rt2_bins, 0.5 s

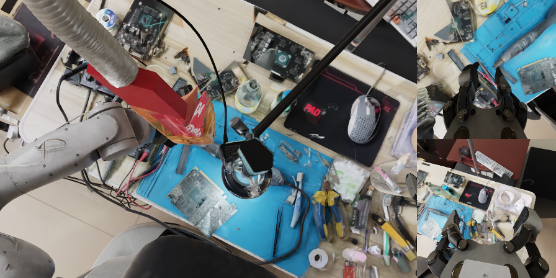R 457 -332 328, 78 25 -58, 30 -95 -1, 121. L 375 180 83, 42 -35 -84, -66 -76 -1, 32. Camera 217 29 1153, 14 7 -99, 43 -90 0

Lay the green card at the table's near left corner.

0 128 128 128 128 128 128 0 62 55 107 142 141 167 173
